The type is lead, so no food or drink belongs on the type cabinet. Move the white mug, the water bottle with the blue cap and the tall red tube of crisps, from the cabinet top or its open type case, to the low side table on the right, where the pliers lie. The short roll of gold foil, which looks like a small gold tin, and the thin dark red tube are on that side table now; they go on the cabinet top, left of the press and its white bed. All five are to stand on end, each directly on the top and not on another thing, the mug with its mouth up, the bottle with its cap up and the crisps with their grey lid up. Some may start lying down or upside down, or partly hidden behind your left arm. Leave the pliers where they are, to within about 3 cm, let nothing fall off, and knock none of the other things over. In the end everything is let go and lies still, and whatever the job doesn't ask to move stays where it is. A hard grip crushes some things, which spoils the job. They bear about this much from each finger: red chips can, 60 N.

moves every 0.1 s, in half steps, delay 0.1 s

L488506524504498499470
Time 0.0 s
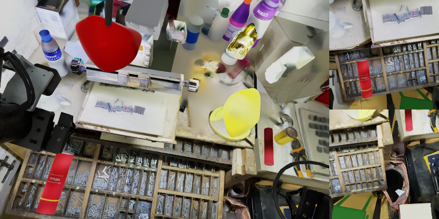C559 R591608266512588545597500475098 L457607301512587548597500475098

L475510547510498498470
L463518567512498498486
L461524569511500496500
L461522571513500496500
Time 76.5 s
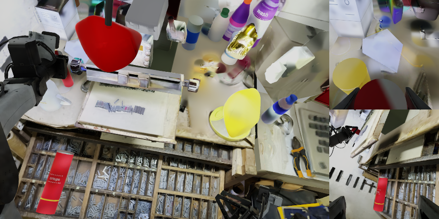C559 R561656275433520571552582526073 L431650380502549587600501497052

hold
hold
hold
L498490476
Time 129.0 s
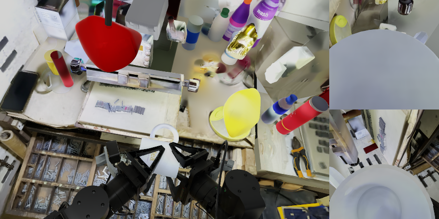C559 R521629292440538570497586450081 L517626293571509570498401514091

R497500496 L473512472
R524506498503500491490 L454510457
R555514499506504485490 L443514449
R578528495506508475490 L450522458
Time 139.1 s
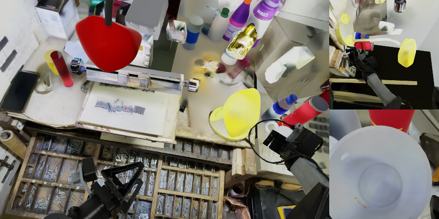C559 R647694333536574557584500446096 L506625282571509569498401515098

R478404463505500495500
R475392462505500495500
R480378467507500495500
R483386472505500495500
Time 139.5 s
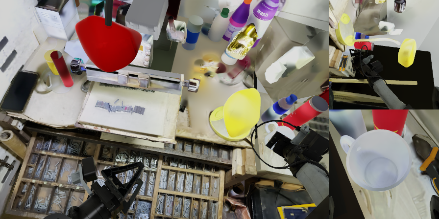C559 R642683327537573558584500446096 L506625282571509569498401515098

R486402476505500495500
R491438483
R496468489
R499484494
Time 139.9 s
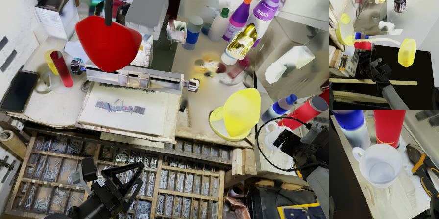C559 R640670324538570560584500446096 L506625282571509569498401515098

R499486494
R499484496
R499484496
R500482498
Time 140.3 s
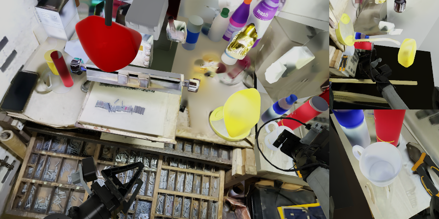C559 R640671323538571559584500446096 L506625282571509569498401515098

R502482500
R502488500
R502494500
hold
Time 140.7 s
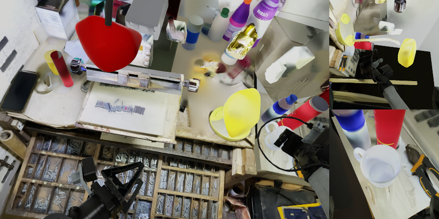C559 R640668323538570560584500446096 L506625282571509569498401515098

hold
hold
hold
hold
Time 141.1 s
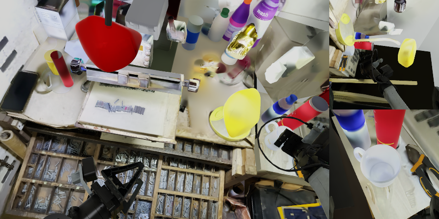C559 R640668323538570560584500446096 L506625282571509569498401515098

hold
hold
hold
hold
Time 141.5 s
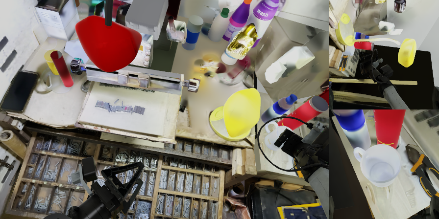C559 R640668323538570560584500446096 L506625282571509569498401515098

hold
hold
hold
hold
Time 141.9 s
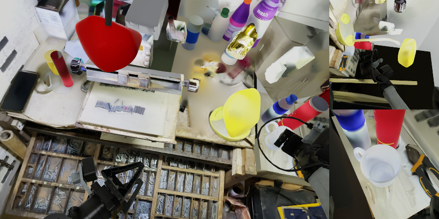C559 R640668323538570560584500446096 L506625282571509569498401515098

done
